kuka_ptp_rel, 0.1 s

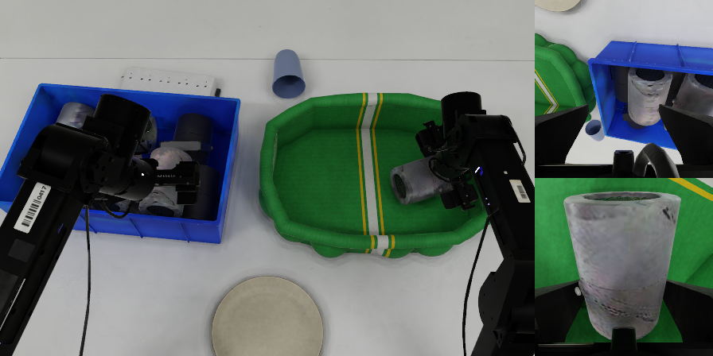R joints -2 116 102 -60 5 71, 453 -321 42, 29 -7 -96, 92 31 25, 75. L joints -18 95 106 -79 6 -17, 331 166 196, 34 -22 -92, 10 98 -20, 87. Camera -33 -5 862, 50 1 -86, 1 -100 -1

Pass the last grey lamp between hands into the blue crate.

R: PTP_REL {A1 0.05, A2 0.06, A3 0.25, A4 -0.35, A5 0.15, A6 0.48}
R: GRIP(34.3)
L: PTP_REL {A1 -0.13, A2 0.31, A3 1.31, A4 -0.47, A5 2.59, A6 -0.97}
L: GRIP(87.8)
